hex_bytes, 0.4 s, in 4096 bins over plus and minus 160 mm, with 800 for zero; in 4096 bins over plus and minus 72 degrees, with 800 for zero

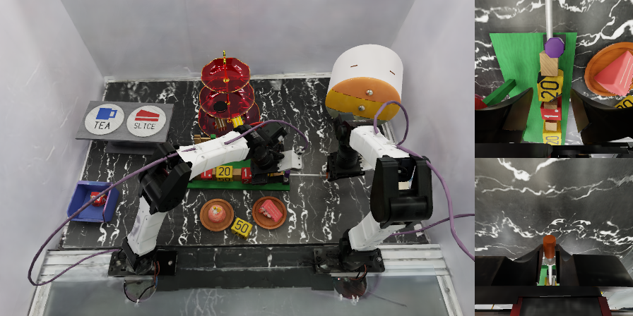R 293 892 454, 18 98 -1, -3 -1 -100, 20. L 67 884 458, 38 92 7, -3 8 -100, 66. Camera 940, -2 86 51, 100 2 0

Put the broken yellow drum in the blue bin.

8008047FF800800800EA07C48128868008008004CD
